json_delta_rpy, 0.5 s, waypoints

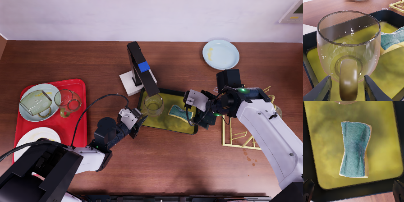R 340 -164 104, 14 39 -91, 94 -33 1, 81. L 335 42 67, 66 -66 -35, -70 -71 1, 35. Camera 149 -1 707, 36 1 -93, 2 -100 0

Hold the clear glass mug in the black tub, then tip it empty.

{"right": {"position": {"x": 3.9, "y": 6.2, "z": -27.7}, "rotation": {"roll": -2.3, "pitch": 1.9, "yaw": -1.9}}, "left": {"position": {"x": 0.1, "y": -0.1, "z": 0.3}, "grip": 0.00}}
